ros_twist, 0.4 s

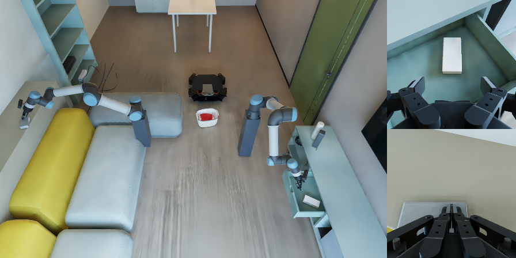R 301 -1541 746, 22 -64 -74, -94 -33 0, 1. L 768 935 361, 28 49 -82, 87 -50 0, 85. Camera 1858 -15 2311, -67 0 -74, 0 100 0

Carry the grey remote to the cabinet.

right_twist: {linear: {x: -0.070, y: 0.001, z: -0.001}, angular: {x: 0.00, y: 0.00, z: 0.00}}
right_gripper: {position: 0.000}
left_twist: {linear: {x: 0.000, y: 0.000, z: 0.000}, angular: {x: 0.00, y: 0.00, z: 0.00}}
left_gripper: {position: 0.085}
